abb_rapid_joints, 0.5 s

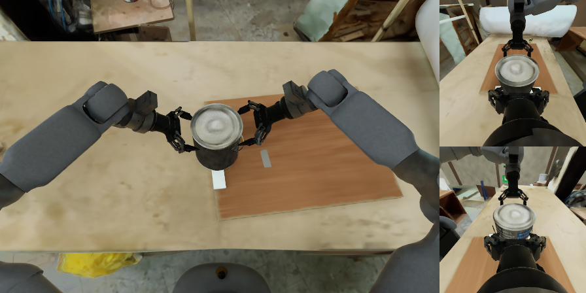R joints -146 -52 102 71 66 -6 -66, 550 -36 174, -7 79 -61, 99 10 1, 102. L joints 136 38 -93 -87 -67 22 53, 536 82 172, 10 -69 -71, -99 -13 -1, 102. Camera 157 22 912, 42 -1 -91, -1 -100 1
T_ROB_R: MoveAbsJ [-146.3,-52.4,101.5,70.9,65.7,-6.4,-65.6], vmax, fine, tool0;
T_ROB_R: g_MoveTo 101.8;
T_ROB_L: MoveAbsJ [136.4,37.9,-93.3,-87.3,-67.3,21.7,52.8], vmax, fine, tool0;
T_ROB_L: g_MoveTo 101.8;

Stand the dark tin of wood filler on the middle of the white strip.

T_ROB_R: MoveAbsJ [-146.2,-52.2,101.3,71.1,65.7,-6.2,-65.7], vmax, fine, tool0;
T_ROB_R: g_MoveTo 101.6;
T_ROB_L: MoveAbsJ [136.4,38.9,-94.0,-88.4,-68.9,20.8,53.1], vmax, fine, tool0;
